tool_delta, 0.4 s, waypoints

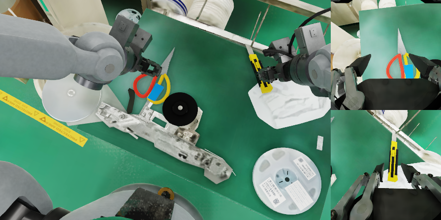R 286 729 344, -12 91 39, 96 0 29, 46. L -57 724 379, 25 87 43, 86 0 -51, 98. Camera 780, 0 95 30, 100 0 0

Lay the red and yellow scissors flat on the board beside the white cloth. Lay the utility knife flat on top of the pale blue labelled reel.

R509501499500502499501 L499528502501500495501
